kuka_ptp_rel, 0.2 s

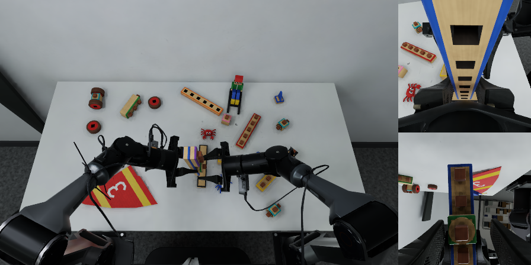R joints 26 88 -40 84 50 49, 218 -7 154, 5 87 -48, -100 1 -10, 53. L joints -24 80 -46 -66 50 -68, 223 26 171, 5 -78 -62, -99 2 -11, 31. Camera -4 14 884, 42 -1 -91, 1 -100 1

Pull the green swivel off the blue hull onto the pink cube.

R: PTP_REL {A1 -0.03, A2 0.11, A3 -0.27, A4 -0.46, A5 0.16, A6 0.56}
R: GRIP(16.3)
L: PTP_REL {A1 0.08, A2 0.06, A3 0.05, A4 -0.19, A5 0.15, A6 0.60}
L: GRIP(16.2)
